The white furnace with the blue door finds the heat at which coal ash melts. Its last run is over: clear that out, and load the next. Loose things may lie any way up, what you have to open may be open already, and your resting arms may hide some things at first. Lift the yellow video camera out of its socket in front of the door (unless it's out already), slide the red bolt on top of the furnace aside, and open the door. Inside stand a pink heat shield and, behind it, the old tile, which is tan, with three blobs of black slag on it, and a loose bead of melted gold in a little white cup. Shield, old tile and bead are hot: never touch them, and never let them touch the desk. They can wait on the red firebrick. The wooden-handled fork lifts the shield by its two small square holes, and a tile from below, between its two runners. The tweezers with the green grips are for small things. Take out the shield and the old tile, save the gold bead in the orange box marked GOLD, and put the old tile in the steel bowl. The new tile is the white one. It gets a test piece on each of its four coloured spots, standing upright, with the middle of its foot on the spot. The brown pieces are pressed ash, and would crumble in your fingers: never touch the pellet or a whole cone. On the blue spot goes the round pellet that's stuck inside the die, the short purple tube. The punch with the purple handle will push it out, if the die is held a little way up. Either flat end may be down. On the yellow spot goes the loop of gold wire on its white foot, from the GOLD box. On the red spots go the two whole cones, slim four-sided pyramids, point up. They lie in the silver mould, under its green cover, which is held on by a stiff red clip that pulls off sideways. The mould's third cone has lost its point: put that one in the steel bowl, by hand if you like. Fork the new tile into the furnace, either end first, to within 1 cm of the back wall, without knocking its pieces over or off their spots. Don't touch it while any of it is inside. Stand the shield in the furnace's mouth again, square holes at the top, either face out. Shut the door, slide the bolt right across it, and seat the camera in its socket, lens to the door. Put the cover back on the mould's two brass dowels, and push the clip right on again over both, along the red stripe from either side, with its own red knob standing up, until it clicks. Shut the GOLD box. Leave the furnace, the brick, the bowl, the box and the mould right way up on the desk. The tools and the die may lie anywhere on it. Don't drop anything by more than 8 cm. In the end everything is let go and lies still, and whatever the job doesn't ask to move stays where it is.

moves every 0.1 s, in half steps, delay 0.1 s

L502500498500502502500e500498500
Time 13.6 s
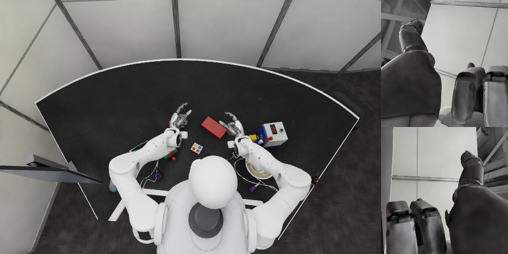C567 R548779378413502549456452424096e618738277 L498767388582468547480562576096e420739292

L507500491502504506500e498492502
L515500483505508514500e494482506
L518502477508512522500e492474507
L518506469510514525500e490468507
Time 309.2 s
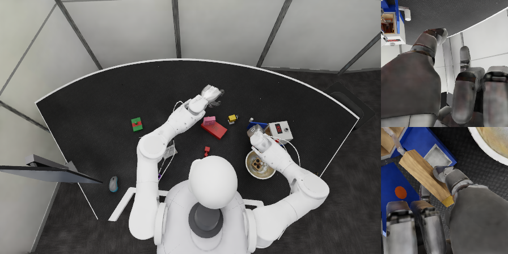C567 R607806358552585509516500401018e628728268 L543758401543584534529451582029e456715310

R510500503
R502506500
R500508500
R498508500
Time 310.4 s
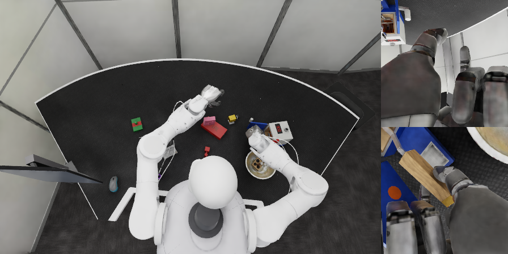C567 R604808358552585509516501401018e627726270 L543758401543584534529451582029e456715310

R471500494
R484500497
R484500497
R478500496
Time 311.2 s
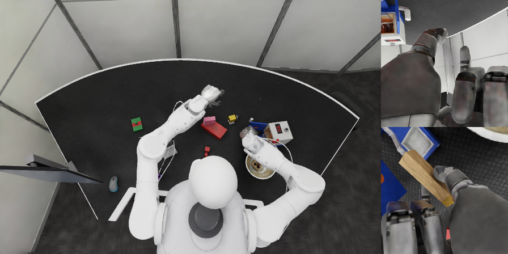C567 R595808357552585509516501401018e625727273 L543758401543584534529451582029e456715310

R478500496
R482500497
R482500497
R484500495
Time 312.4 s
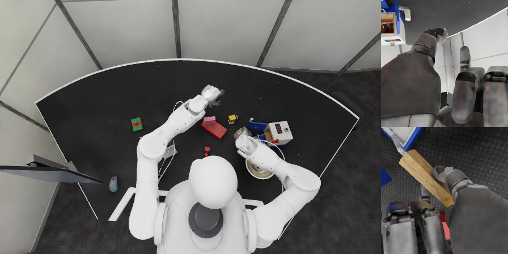C567 R586808355552585509516501401018e623731274 L543758401543584534529451582029e456715310

R492500499
R492500499e498516496
R492500499e498518496
R492502497
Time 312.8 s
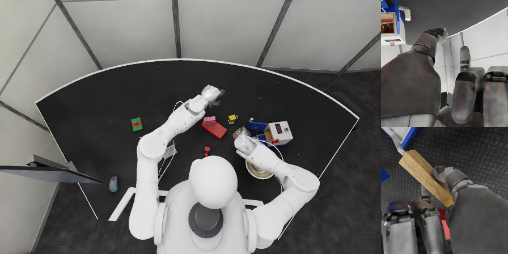C567 R584808355552585509516501401018e623733274 L543758401543584534529451582029e456715310

R492500499
R492500499
R492500497
R492500497
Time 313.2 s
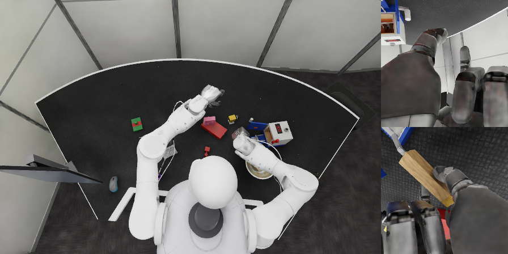C567 R583808355552585509516501401018e622733274 L543758401543584534529451582029e456715310

R496500498
hold
Re498510496
Re498510496
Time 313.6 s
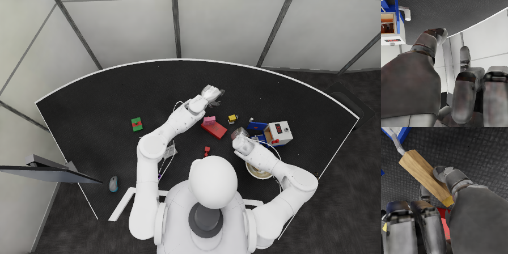C567 R582808355552585509516501401018e622734275 L543758401543584534529451582029e456715310

hold
hold
hold
hold
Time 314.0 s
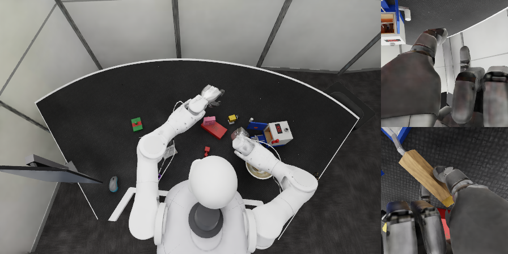C567 R582808354552585509516501401018e622735274 L543758401543584534529451582029e456715310

hold
hold
hold
R483494493500496500490e500498502
R444478474500484500490e500490504
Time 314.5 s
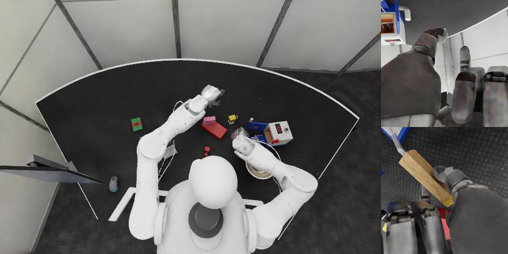C567 R581808354552585509517501401018e622734274 L543758401543584534529451582029e456715310

R406460447500468500490e504482504
R386448422500460500490e506476504
R393448409500460500490e506474504
R418458416500466500490e504478502
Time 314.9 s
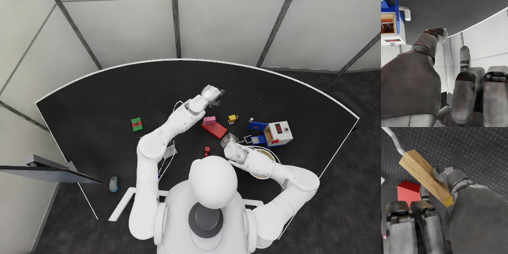C567 R561799341548585522540501408018e622731275 L543758401543584534529451582030e456715310

R452472443500478500490e504486502
R485490481502492500490e502494500
hold
hold
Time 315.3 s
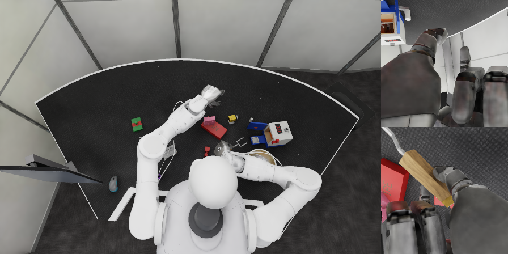C567 R552794331545585528552501415018e623728275 L543758401543584534529451582030e456715310

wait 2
R496500500e498498502
R482502503500496504490e495496508
R464504505503488508490e489492517
R448506506505482510490e482488525
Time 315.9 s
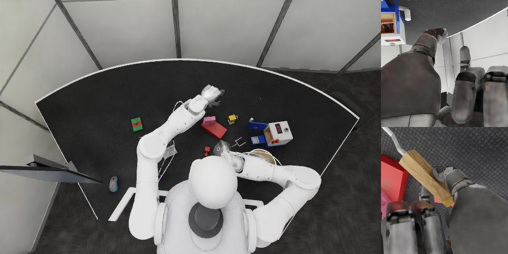C567 R549794332542585530554503416018e622727277 L543758401543584534529451582030e456715310

R436508507505478512490e476482534
R428508507505474512490e469476540
R424508505505470512490e465470543
R424510501505468512490e461464543
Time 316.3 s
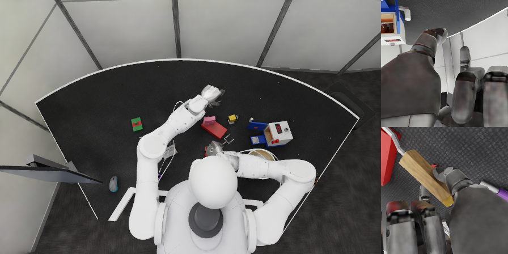C567 R535796333529587540568511427018e617723284 L543758401543584534529451582030e456715310

R430512499507464510490e455456543
R440512496507462508490e453448539
R450512496506460506490e449442538
R464512499506460502490e444436532
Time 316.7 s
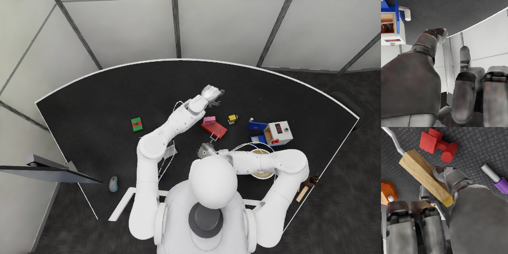C567 R521799333510587549584520449018e607713293 L543758401543584534529451582030e456715310

R482510501506460498490e442434526
R498508504506460496490e441432518
R513504509503464492490e441432512
R527498514503466488490e442432506
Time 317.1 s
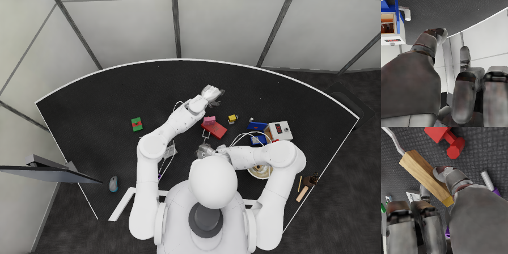C567 R518801334496585553595519476018e595698298 L543758401543584534529451582030e456715310

R537490519503468488490e444434498
R546484521503472486490e447440494
R548478525503476486490e451446489
R548476523503480486490e455454489
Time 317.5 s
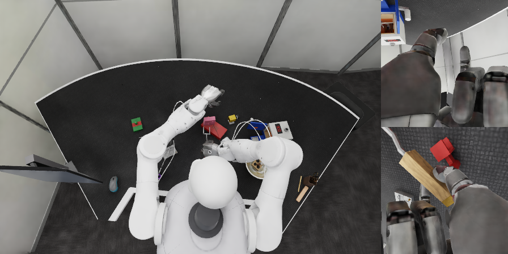C567 R527798338492584553599510499018e583685297 L543758401543584534529451582030e456715310

R546474521501482488490e461460487
R539476517501486490490e471470488
R529482512501492492490e479478491
R515488507500496496490e488488495
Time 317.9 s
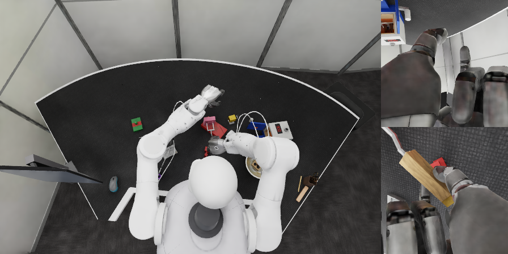C567 R536793342492584554599502511018e576677295 L543758401543584534529451582030e456715310

R506496504e496496498
hold
hold
hold
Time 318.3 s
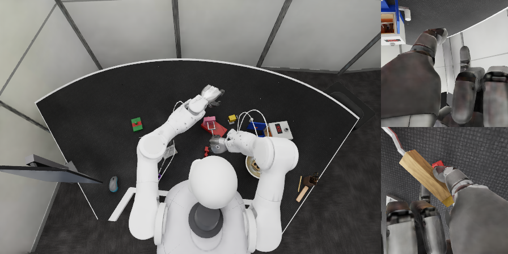C567 R537792343493584554599501512018e575676295 L543758401543584534529451582030e456715310

hold
R500512500
R500524500
R502528500e525526510
R502524502e529526510
R500518504
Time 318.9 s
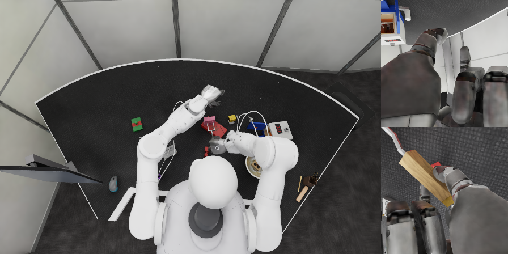C567 R537797343493584553599501512018e577680296 L543758401543584534529451582030e456715310

R498514504
R499508514
R498502524
R497500518
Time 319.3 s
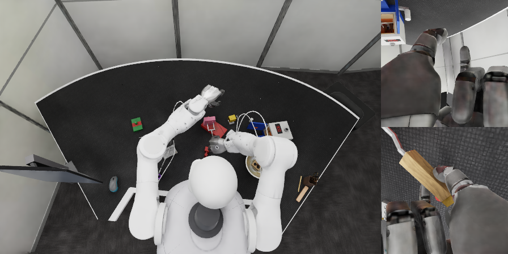C567 R537799345493584554599501512018e578683298 L543758401543584534529451582030e456715310

R497500518e512512503
R496500524e514516505
R499500520
R497500518
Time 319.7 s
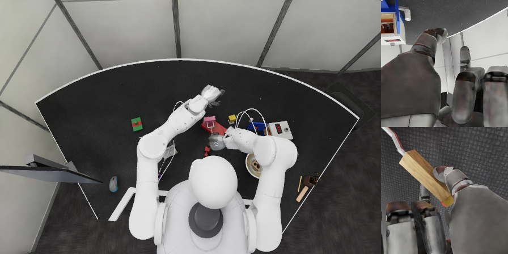C567 R536799350493584554599501512018e579686299 L543758401543584534529451582030e456715310

R497500520
R497500518
R497500518
R497500516e514514503
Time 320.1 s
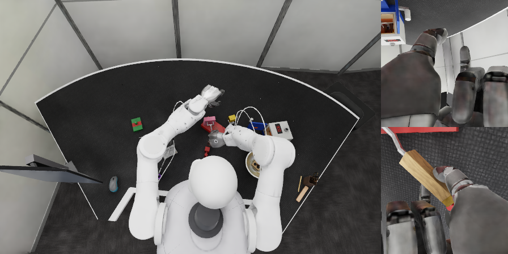C567 R536799354493584554599501512018e579687300 L543758401543584534529451582030e456715310

R497500514e516514503
R501500516
R499500510
R498494502
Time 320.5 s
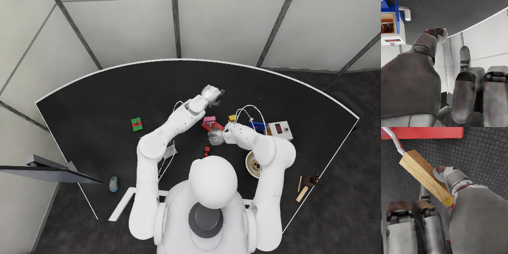C567 R536799357493584554599501512018e580689300 L543758401543584534529451582030e456715310

R500488500
R500480500
R500474500
R500470500e517484491
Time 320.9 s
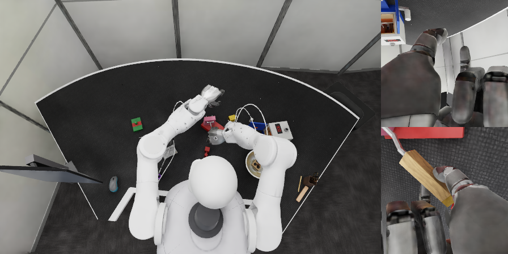C567 R536796357493584553599501512018e580688299 L543758401543584534529451582030e456715310

R500482500e518494493
R500494502
hold
hold
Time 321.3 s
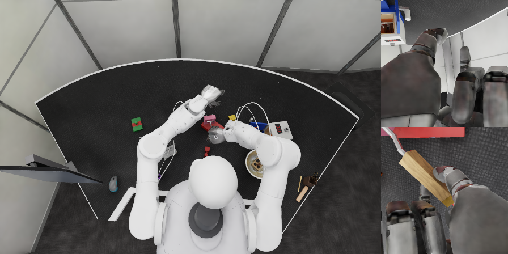C567 R536793357493584553599501512018e583686298 L543758401543584534529451582030e456715310

hold
Re500500500
R494498502500506502490e506502500
R488496503502516506490e514504497
R486496501503522510490e522504496
R484492503501528512490e528508496
R484488503501534512490e532510494
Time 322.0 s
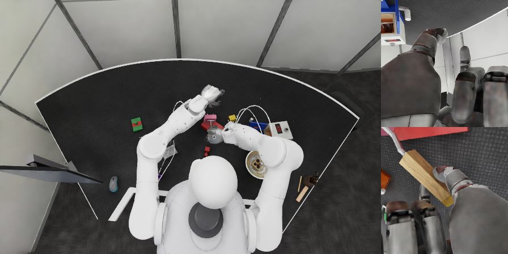C567 R533792358496583555600506499018e586687297 L543758401543584534529451582030e456715310

R484484501501538512490e537510491
R490480499499540512490e541512489
R496476496497542512490e545514487
R501472492497542510490e545514485
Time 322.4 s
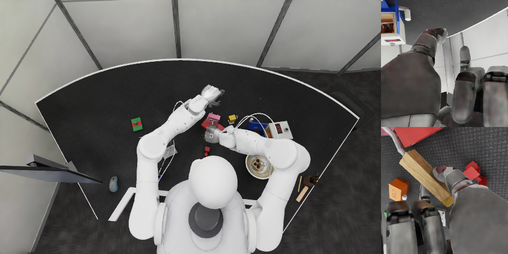C567 R530788357504583555594514470018e594689295 L543758401543584534529451582030e456715310

R507468487496542506490e547514481
R515466481494542504490e547516479
R522462476494540502490e548516476
R528462472494536498490e544516475
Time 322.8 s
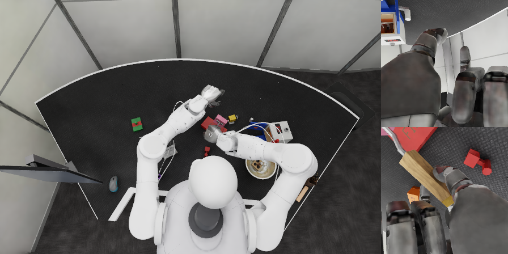C567 R532781354518586548580517442018e604692291 L543758401543584534529451582030e456715310

R534460468492534497490e544516473
R538460465494530494490e542516473
R539460463495526492490e538516471
R541462461493522490490e534514471
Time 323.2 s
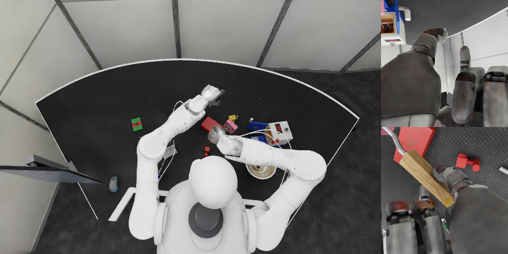C567 R540772346531587538564511424018e613696285 L543758401543584534529451582030e456715310

R539464463495518490490e530512474
R538466467497516490490e526512476
R534470471497512490490e523510478
R528476476497508492490e519508481
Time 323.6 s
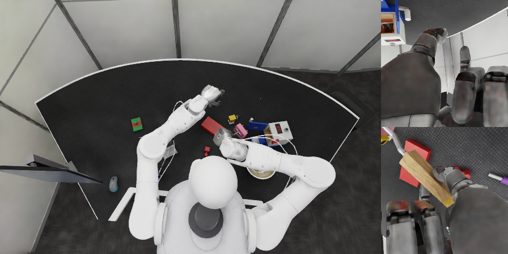C567 R548765339542585530554503416018e619698280 L543758401543584534529451582030e456715310

R521484482500506494490e513506485
R513492491e507504491
R506496498e504502496
hold
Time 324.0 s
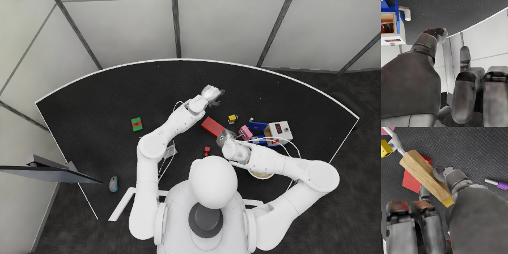C567 R552762335546584528551501414018e622699277 L543758401543584534529451582030e456715310

hold
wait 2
R503504508500504502490e500508502
R510516527500510504490e500526506
R526534550502516506490e503546508
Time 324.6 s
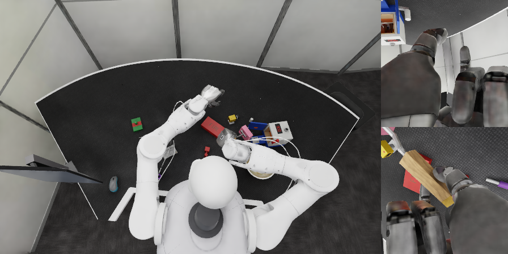C567 R552762337546584527549502413018e622702278 L543758401543584534529451582030e456715310

R545554563502522506490e504564506
R563574566500526504490e504576502
R578590559498530502490e504580496
R589598542498530498490e503576488
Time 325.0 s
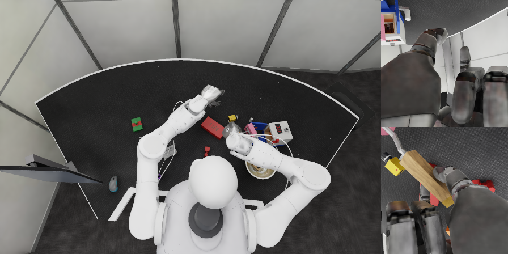C567 R564775350548586520533504406018e623715278 L543758401543584534529451582030e456715310

R592596525496528494490e503568484
R577578511496522494490e501550484
R546548501498512496490e501528488
R518518501e502512496
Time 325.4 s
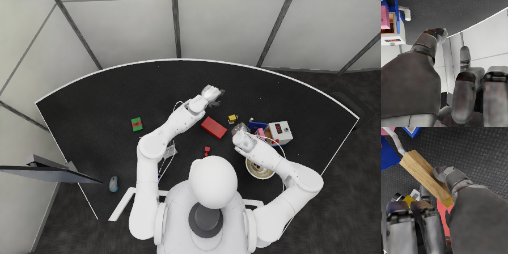C567 R581793355553584509515501401018e623727275 L543758401543584534529451582030e456715310

hold
hold
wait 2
R508500503
R519498507502502498490
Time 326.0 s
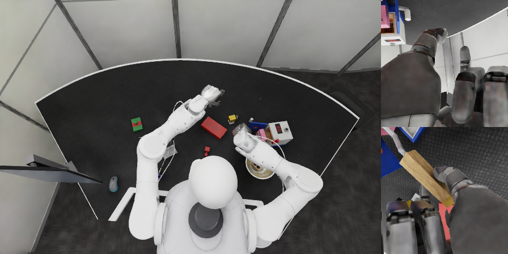C567 R583795356554584508514501401018e624728274 L543758401543584534529451582030e456715310

R527498506
R528500504
R518500503
R518498503
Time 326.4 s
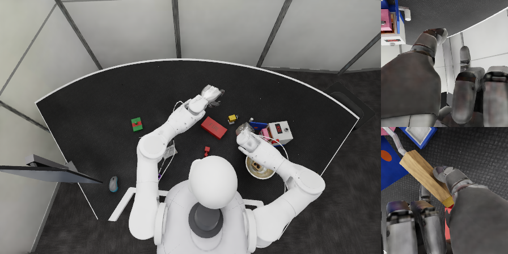C567 R588794356555583508513501401018e625727273 L543758401543584534529451582030e456715310

R524498504
R520500503
R520500503
R524500504
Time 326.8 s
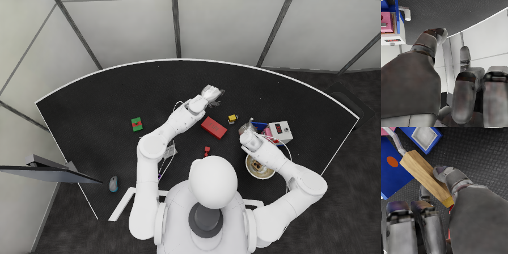C567 R592794357555583508513501401018e626726272 L543758401543584534529451582030e456715310

R518500503
R518500503
R524498504
R520498503
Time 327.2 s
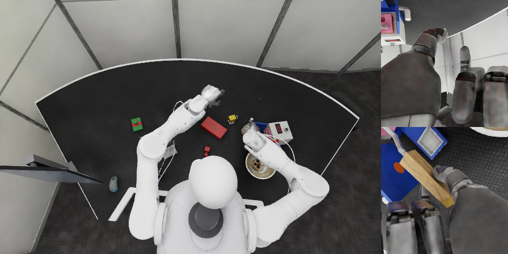C567 R596794358555583508513501401018e627726270 L543758401543584534529451582030e456715310

R508502501
R502506502
R500508500
R498508500
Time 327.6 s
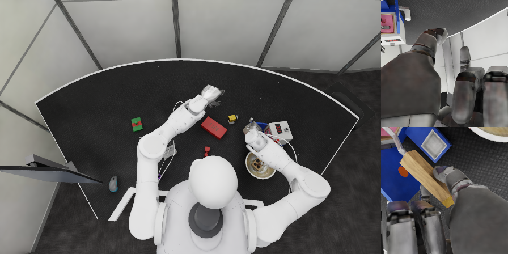C567 R598795358555583508513501401018e627725270 L543758401543584534529451582030e456715310

R488504499
R476500498
R476500496
R478500496
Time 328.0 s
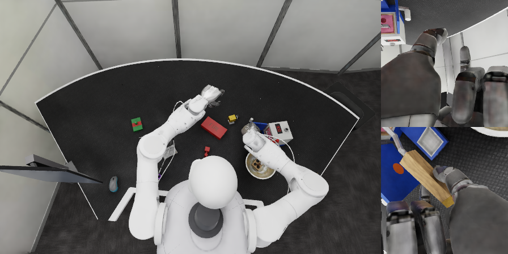C567 R595796358555583509513502401018e627726271 L543758401543584534529451582030e456715310

R478502496
R480502497
R484500497
R484500497
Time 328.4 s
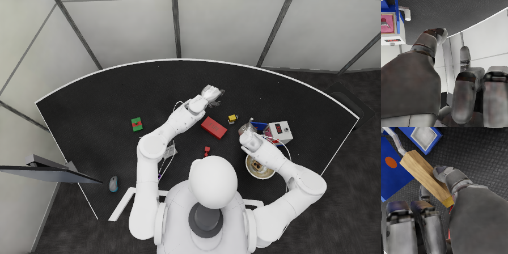C567 R591796357555583509513502401018e626727272 L543758401543584534529451582030e456715310

R484500497
R486500497
R488500497
R490502499
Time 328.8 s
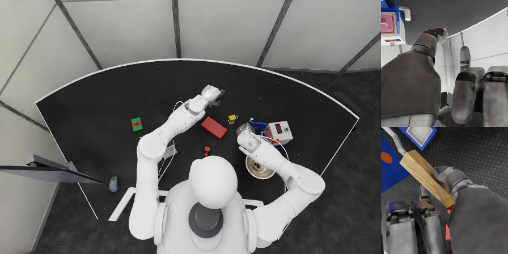C567 R588796357555583509513502401018e625728273 L543758401543584534529451582030e456715310

R490502499
R492500499
R494500498
R494500498
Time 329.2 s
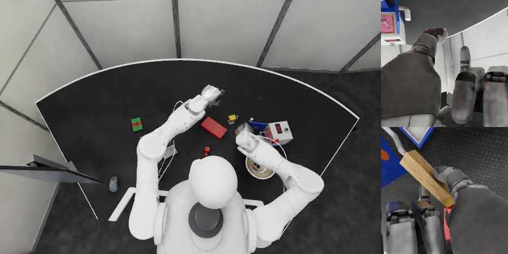C567 R586796357555583509513502401018e624728274 L543758401543584534529451582030e456715310

R492500497
R492500497
R492500499
R492500499
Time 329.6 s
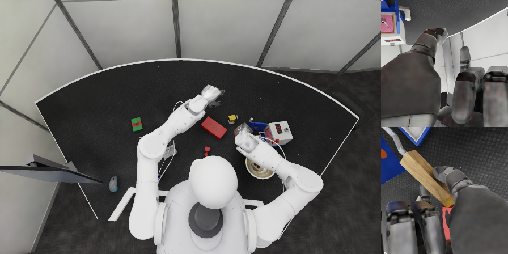C567 R585796356555583509513502401018e624729274 L543758401543584534529451582030e456715310

R492502499
R492502499
R492500499
R492500499
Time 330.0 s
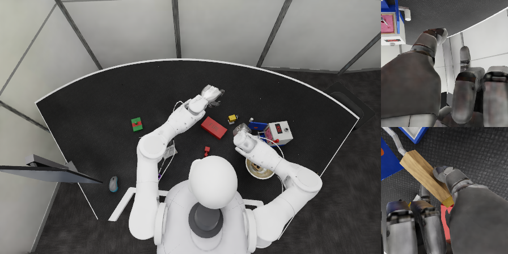C567 R583796356555583509513502401018e623729275 L543758401543584534529451582030e456715310

R494500498
hold
hold
hold
